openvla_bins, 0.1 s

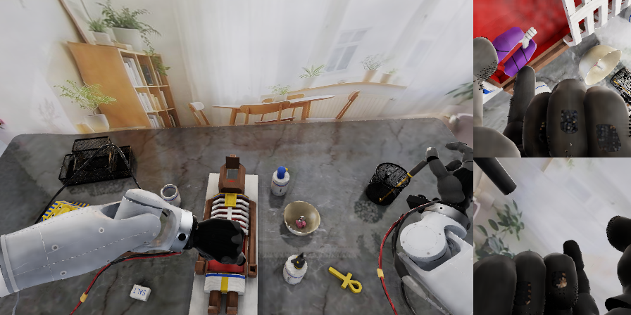R 478 -18 655, -26 -88 40, -96 20 -18, 38, tips -20 -127 217, -6 -167 203, -6 -114 116, 1 -118 100, 4 -112 83. L -24 225 655, -1 65 76, 99 -11 10, 27, tips -14 148 196, -5 176 187, -14 134 98, -5 130 90, 3 129 80. Camera 714, 0 -66 -75

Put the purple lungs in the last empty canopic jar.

128 128 128 128 128 128 107 128 128 128 128 128 128 128 128 128 128 128 128 128 128 128 128 127 127 128 128 128 19 128 128 128 128 128 128 128 128 128 128 128 128 128 128 128
